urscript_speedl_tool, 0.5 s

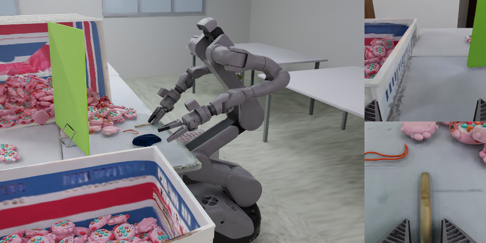R -184 742 2032, -63 68 -37, -51 0 86, 39. L -84 626 1537, -87 36 -34, -37 0 93, 119. Base. Camera 760, 0 34 94, 100 0 0

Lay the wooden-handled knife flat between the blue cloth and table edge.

speedl(in_tool([0.002, -0.001, -0.002, 0.00, 0.01, 0.00]), a=5) # right
rq_move(255) # right
speedl(in_tool([0.000, 0.000, 0.000, 0.00, 0.00, 0.00]), a=5) # left
rq_move(2) # left
set_base([0.000, 0.000, 0.000])
